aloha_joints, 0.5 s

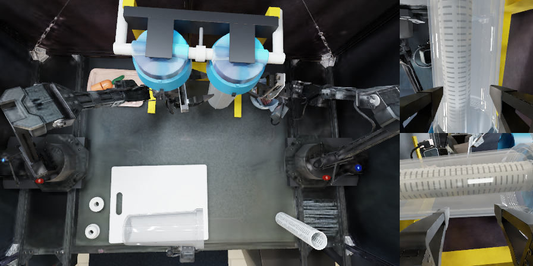R joints -76 16 53 -71 -85 -69, 260 -188 165, 9 100 3, 1 -3 100, 61. L joints 35 31 21 33 -58 160, 251 -70 160, 14 -99 0, 99 14 0, 61. Camera -7 0 856, 14 -5 -99, -1 -100 5
[0.612, 0.536, 0.367, 0.578, -1.004, 2.793, 1.00, -1.327, 0.271, 0.924, -1.242, -1.488, -1.200, 1.00]

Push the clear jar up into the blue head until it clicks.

[0.584, 0.492, 0.375, 0.593, -0.989, 2.779, 1.00, -1.284, 0.224, 0.926, -1.224, -1.488, -1.169, 1.00]
